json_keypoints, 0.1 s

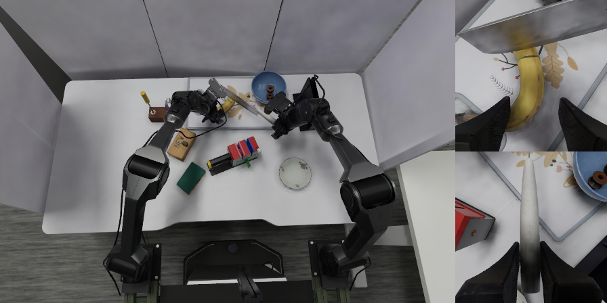R 424 -152 121, 20 27 -94, 76 -65 -3, 19. L 516 54 58, 27 -40 -88, -82 -58 0, 52. Camera 59 30 998, 30 -1 -95, -2 -100 0
{"right": {"points": [400.5, -184.3, 233.8, 409.3, -138.8, 121.4, 438.7, -164.3, 120.1]}, "left": {"points": [482.8, 101.3, 163.4, 486.2, 32.7, 58.4, 545.5, 74.4, 58.1]}}

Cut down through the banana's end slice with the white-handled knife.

{"right": {"points": [400.1, -183.6, 231.6, 414.7, -143.2, 119.2, 429.7, -156.3, 118.1]}, "left": {"points": [485.2, 98.2, 171.0, 491.3, 29.0, 66.8, 550.0, 70.3, 67.6]}}
